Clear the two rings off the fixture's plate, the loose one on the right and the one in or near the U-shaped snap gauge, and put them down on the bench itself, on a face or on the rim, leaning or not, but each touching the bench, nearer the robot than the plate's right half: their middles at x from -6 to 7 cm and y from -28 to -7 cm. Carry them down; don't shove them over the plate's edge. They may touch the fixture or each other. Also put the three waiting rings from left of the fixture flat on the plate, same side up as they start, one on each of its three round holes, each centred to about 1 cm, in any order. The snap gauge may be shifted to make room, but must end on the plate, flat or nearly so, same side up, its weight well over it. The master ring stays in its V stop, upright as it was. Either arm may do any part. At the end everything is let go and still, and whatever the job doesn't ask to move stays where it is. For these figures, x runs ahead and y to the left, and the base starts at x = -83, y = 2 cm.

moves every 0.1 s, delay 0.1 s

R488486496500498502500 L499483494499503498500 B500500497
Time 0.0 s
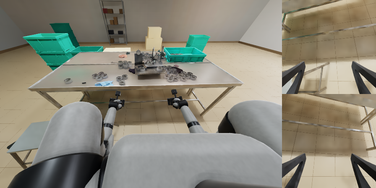C545 R583655387511567574597478506089e576600269 L441658382485569571598521500089e454600266

R477473491500497503500 L496467487498506496500
R465459489501495504500 L494451481497510495500
R462458485500495505500 L489447475495511495500
R460456482499495505500 L490445473495512495500
R460455483500494504500 L493445474495512495500
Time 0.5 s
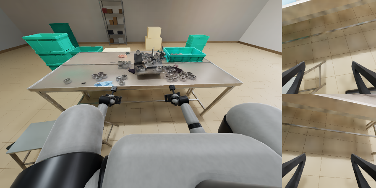C545 R569636383501566576598485512089e576602265 L440636375502572569598512484089e443597259

R459454485500494504500 L493445475495512495500
R461455484500495504500e486503502 L494445476495512495500
R460452486500495505500e482503506 L494456480496509496500
R457450487501494506500 L497467485497507497500
R457452487500494506500 L499484492499504498500
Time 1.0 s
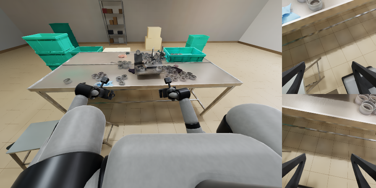C545 R546611374486565575597494523089e570603266 L437609363522576561594501465089e427587255

R459449488501494505500 L500495497
R467457491501495504500
R475467493501497503500 Le495494499
R488485496 Le494494499
R496495498 L496500500
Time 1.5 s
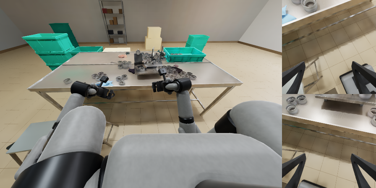C545 R531593370476563574595500530089e563602273 L439608362525576560593500462089e425585254

R502501499 L497501500
R502501499
R502501499
R502501499
hold
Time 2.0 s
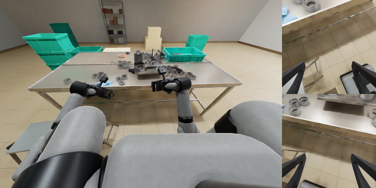C545 R530592369476563574595501530089e561601273 L438608362524576560593500463089e425584254

hold
hold
B505500500
B510499500
B515499500
B518499500
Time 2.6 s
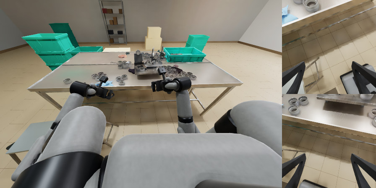C545 R531593370476563574595500530089e561601274 L438608363524576560593500463089e424584255

B519498500
B519498500
B519497500
B519497500
B519497500
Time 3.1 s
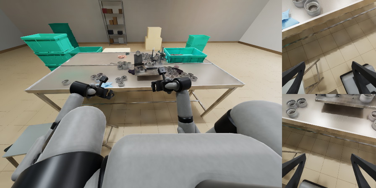C546 R534598367477563574595500530089e565607271 L442614360524576560593500463089e428589252

B519497500
B519497500
B519497500
B519497500
B519497500
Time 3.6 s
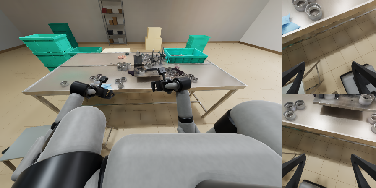C545 R530593368478563575596500528089e559602271 L437609363525576560592500461089e421585255

B519497500
B519497500
B519497500
B519497500
B519497500
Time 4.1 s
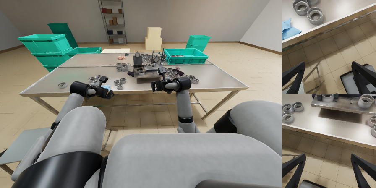C546 R532595368478563575596500529089e561604271 L439611362525576560592500461089e424586254

B519498500
B519498500
B519498500
B519497500
B520497500
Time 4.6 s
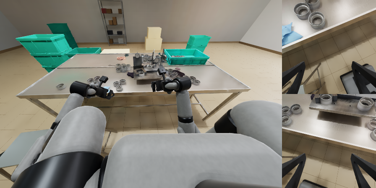C546 R534592367478563575596500529089e564601270 L441607361525576560592500461089e426583253

B520497500
B520497500
B519497500
B519497500
B519497500
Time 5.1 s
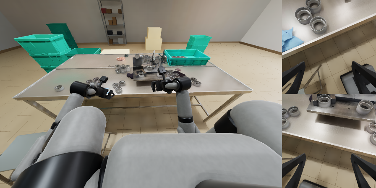C546 R532595368477563574595500530089e563604272 L439610361524576560593500463089e425586252

B519497500
B519497500
B519497500
B519497500
B519497500
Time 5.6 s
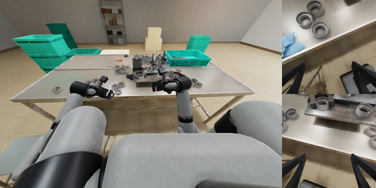C546 R532595368476563574595500530089e563604272 L440611360524576560593500463089e426587252

B519497500
B519497500
B519497500
B519497500
B519497500
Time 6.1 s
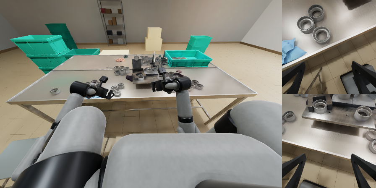C545 R530595367477563574595500530089e561604271 L437611360524576560593500462089e423587252

B520498500
B520498500
B520498500
B519497500
B519497500
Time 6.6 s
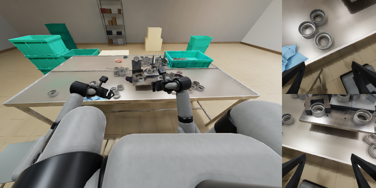C546 R532601364477563574596500529089e561610267 L439617358525576560592500462089e424593250

B519497500
B519497499
B519497500
B519497500
B519497500
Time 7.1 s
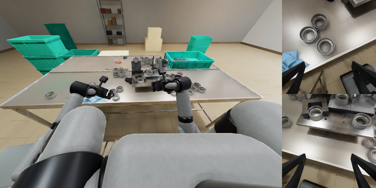C545 R532593369476563574595500530089e563602273 L439609362524576560593500463089e426585253

B519497500
B519497500
B519497500
B519497500
B519497500
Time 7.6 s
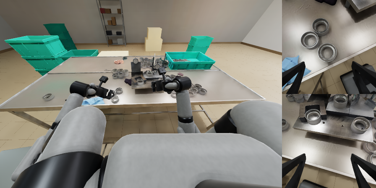C546 R531595365476563574595500531089e562604269 L438610357523576560593500463089e426586248

B519497500
B519497500
B519497500
B519498500
B520498500
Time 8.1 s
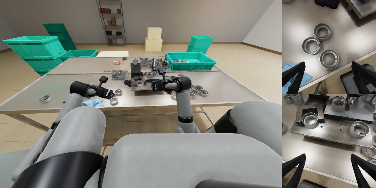C545 R534596367477563574595500530089e564605271 L441612360524576560593500463089e427588252

B520498500
B520497500
B519497500
B519497500
B519497500
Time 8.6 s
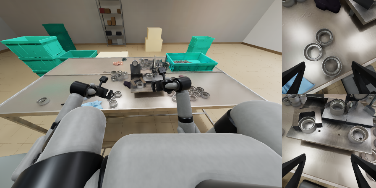C545 R532593368477563574596500530089e562602271 L439609361524576560593500462089e425584252

B519497500
B519497500
B519497500
B519497500
B519497500
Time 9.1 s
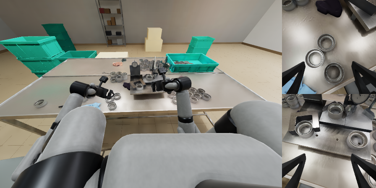C545 R530592371477563574595500530089e560601274 L437608364524576560593500462089e423584255

B519497500
B519497500
B519497500
B519497500
B514498500
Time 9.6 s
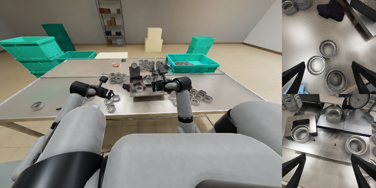C546 R529595368478563575596500529089e559604271 L436611362525576560592500462089e421587253

B509498500
B505499500
hold
hold
hold
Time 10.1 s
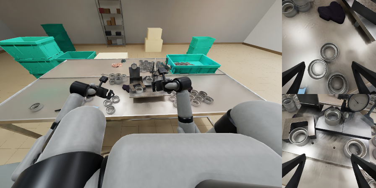C545 R530595366479563575596500527089e558603269 L437611361526576559592500460089e421587252

hold
R487505503497498499500 L500511485498497501500
R473511506494496498500 L499522471496495501500
R458517509490493497500 L502536456494493501500
R450517510489492496500 L501542450493492501500
R450515511489492496500 L502535459494493500500
R451512510489493496500 L500524470496495500500e508494471
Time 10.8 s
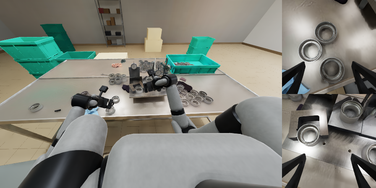C546 R512605371474575561592500539089e555599280 L437627342516582555596499472089e429593239

R463507509492495497500 L499507487e499490486
R472502506494496498500 L501501494
R486497504
R493498501
R497500499
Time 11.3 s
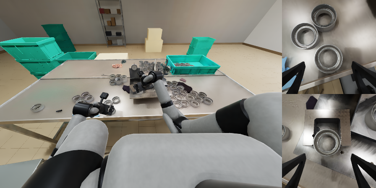C546 R500610374473581552589501545089e549594288 L438632338514582555597500476089e432595232

R498500499
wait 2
R497512503
R495524507500498500500
R495531506
R501530503e502505493
R497516507e493502497 Le493493501
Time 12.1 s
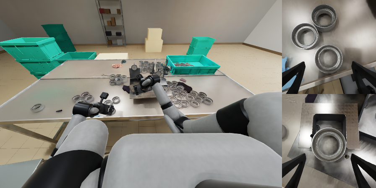C546 R500620376474581552589499547089e550594288 L437632338514582556597500476089e432595232

R492509509 Le492492501
R488499514 L500511506
R491495518 L503522512
R490494519 L505524510
R491493518e486490509 L501516508
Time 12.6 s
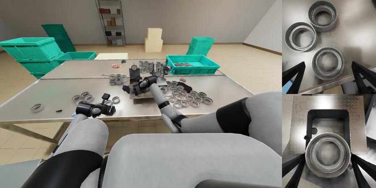C546 R496624380473582550588500547089e548593289 L438637341514582555597500475089e430594233

R496494508e490498500 L500515504
R500494497 L501516502
R502496495501501501467 L500508502500499500466e495495503
R501500498500500500467 L500502501500499500466e494494502
R501502499500500500480 L500497501500500500480
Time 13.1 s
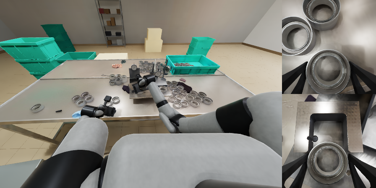C546 R495622382472581552588501547073e545592290 L438644342513582555597500476073e430594234

R501501499500500500488 L500497501500500500487
R501501499500500500488 L500498502500500500487
R501503499499500500488 L501498502500500500487
R504494494 L501485501
R507484489 L500473501
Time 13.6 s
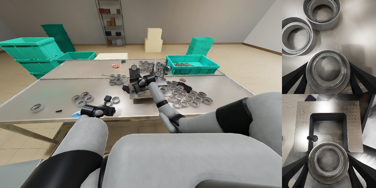C546 R496622381472581551588501547069e545592289 L439644342514583554597499476069e429593235

R507480487 L499467502
R503477490 L501469503
R500482496 L502482501
R499490500 L501492502
R498495501 L500498501
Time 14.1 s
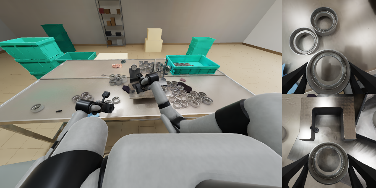C546 R498617376473582550589501546069e546594287 L438633342513583554597501476069e428592236

R498494502 L501498501
R498494502 L501498501
R498494502 L501498500
R499495502 L501498500
R499495502 L500498501
R499496501 L500498501
R499497501
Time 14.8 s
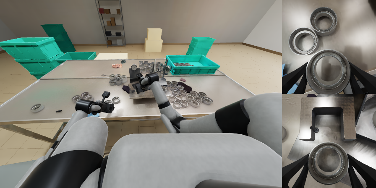C546 R498617376473582551589501546069e546594287 L438633342513583554597501476069e428592236

R499497500
R499497500
R500498500
R500499500
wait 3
R517498494500501500490 L515491507
R533496487 L529483515
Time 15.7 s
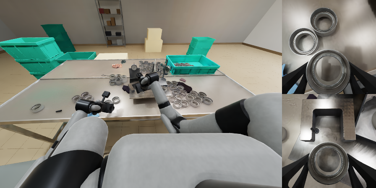C546 R499614376472581552588501547069e550595286 L439632343512583554597501477069e429593240

R551498480500503499490 L546472524502502499490
R563503477499505498490 L549467529502502499490e518498541
R568503475499505497490 L552466531502502500490e525499546
R565501474498504498490 L551465530501502500490
R562502475499504498490 L553472532
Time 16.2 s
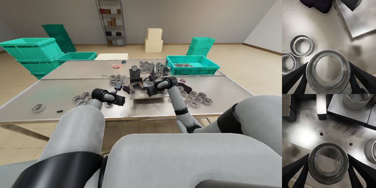C546 R527614366475581554591501541069e569599277 L464622356515582555596500473069e440597257

R561506475498503499490 L555481531500501500490
R549528477498502500490 L559489531500502499490
R541549480 L559494532501502500490
R531561481498501500490 L558496532501502500490e549496532
R531562484498502499490e519499466 L559495531e551493530
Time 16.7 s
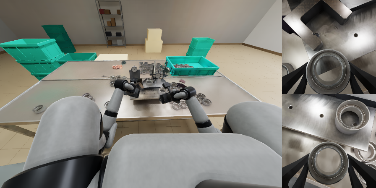C546 R549630355477580555593501537069e586601259 L492621371516583554595502469069e458598276

R524549491498502498490e508500477 L555496526500502498490
R515538493 L550496523501503499490
R506523498 L527504515
R504518498 L512511507e515500500
R501510498500500500515 L502510501e510504496
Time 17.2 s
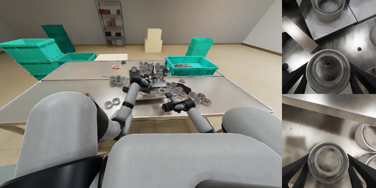C546 R556647353480581555594500534069e590601251 L510622381518582555594502467069e472595285

R502505498500500500515 L504507497
R502504498499500500512 L503501498
R503505497 L503499499
R503504497 L502499499
R502504497 L502499499
R502504497
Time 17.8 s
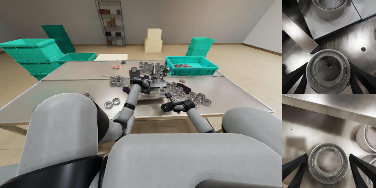C546 R556647354479581555594501535082e590601251 L510624380518582554594501467069e474596284

R502503498
R501502498
hold
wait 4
R501489498 L500503500
R501478497 L500507500
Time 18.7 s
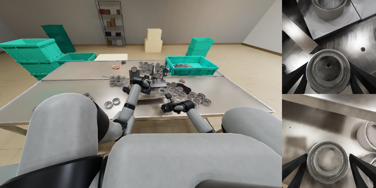C546 R557648353480582554594500535082e590601251 L511624380519582554594501467069e474596283

R501470498 L499509500
R500470500 L498510499
R498467514501501500508 L499506500500500500514e506503496
R495461528501502500508 L498503500500500500514e507502496
R491454544503504500505 L500500499500499500512
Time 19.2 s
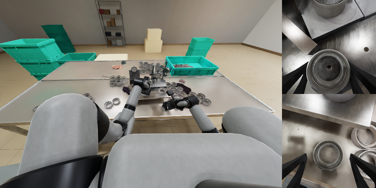C546 R557636354480582553594501535087e589600254 L510627380518582555594501466075e475597283

R490456549502505500500 L499503498
R487459549501504501500 L497493496
R488457548502504501500 L496483494
R491465538502503500500 L492475495
R492474527 L489475495500501500500
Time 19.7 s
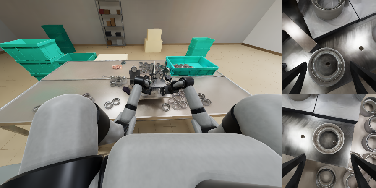C546 R552617377483581556596502527089e579596277 L511621378519582554594501466082e473597282

R496486513 L469484492500503500508
R498494504e492500504 L450493490500503500508
R499498500e493502500 L434500487499503502505
R496498499 L435501484498505502500
R496497500 L434500485499505503500
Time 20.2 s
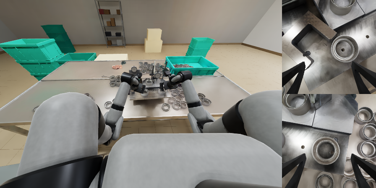C546 R553615380485582556596500526089e576593282 L493615374524582553592498460089e458595279

R496496500 L434498486500504503500
R499497501 L436502484500505502500
R500497501 L435507482499505501500
L437519481499505502500
L441526481499504502500e458474463
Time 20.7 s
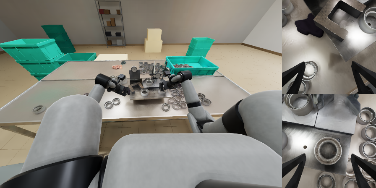C546 R552614380483582555596501527089e576593282 L462614367528581552588500452089e430587267

L445535479498504501500e466476465
L441538481497503502500
L444538481497504502500
L448536482498504501500
L458527486499503501500
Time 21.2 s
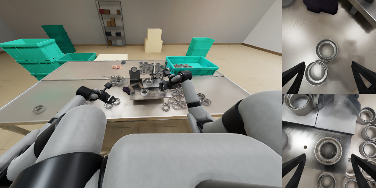C546 R552614380483582555596501527089e576593282 L437629360532581549583500445089e417578253

L469521488
L485509494
L492503498
L496500500
L497500500
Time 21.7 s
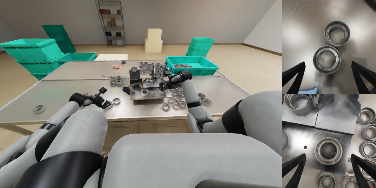C546 R552614380484582556596501527089e576593282 L427636356533582547582500443089e415576249

L497500499
L496500499
L497500500
L498500500
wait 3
R498511507 L503510505
R497522514 L507520511
R498526512 L507522510
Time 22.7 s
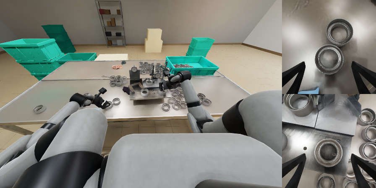C546 R551616382484581556596500527089e576593283 L426639357532583546582500443089e416577250

R498521506 L504516509
R498518503 L500513507
R499519502 L501513505
R500514500500500500467 L502509502500500500467
R500507499500500500467 L501502502500500500467
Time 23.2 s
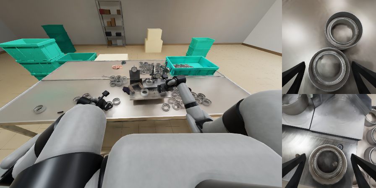C546 R550625385484581556596500527083e575593283 L428648359532582546582500443082e419580253

R500502499500500501480 L500497503501500500480
R501501500500500501488 L500497503501500500488
R501502500500500501488 L501497503501500500488
R500501499500500501488 L501497503501500500488
R501493496 L501485502
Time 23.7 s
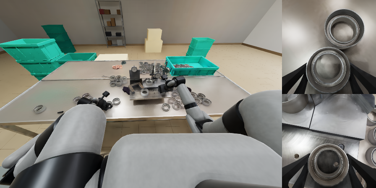C546 R550626385484581556596500527069e575593282 L428649359532583546582500443069e419580254

R502485492 L500473502
R503480492 L500467502
R503477495 L497469501
R502482500 L500484498
R502490501 L501496498
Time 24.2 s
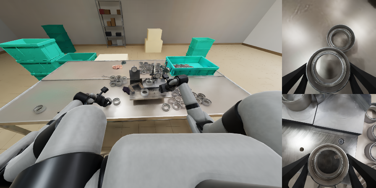C546 R550622381483582555596502527069e576594281 L428637361532582548582501443069e416577253

R502494502 L501502497
R502494502 L501501498
R502494502
R501494502
R501494502
